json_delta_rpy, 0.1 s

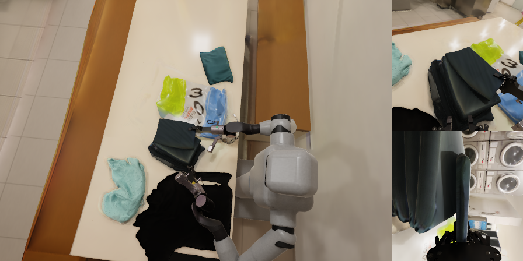R 423 -296 115, 98 1 -20, 20 -1 98, 13. L 420 -26 201, 45 -64 -62, -65 -71 27, 32. Camera 356 110 1460, 2 -29 -96, -100 -9 0

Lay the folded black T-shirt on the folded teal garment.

{"right": {"position": {"x": 0.5, "y": 0.1, "z": 0.5}, "grip": 0.00}, "left": {"grip": 0.44}}
